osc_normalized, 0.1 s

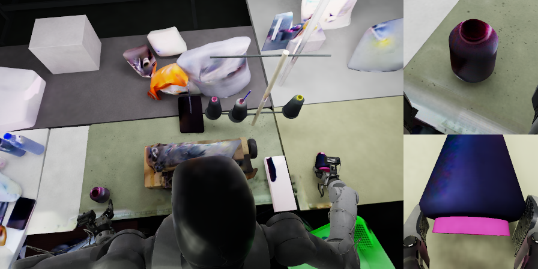R 298 -668 17, 70 -14 -70, -19 -98 0, 90. L 206 508 121, 86 39 -31, 42 -91 3, 116. Camera 46 8 1277, 38 -3 -92, -10 -100 -1

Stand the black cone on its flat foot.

[-0.036, 0.074, 0.043, 0.000, 0.001, 0.018, 0.19, 0.000, 0.000, 0.000, 0.000, 0.000, 0.000, -0.93]
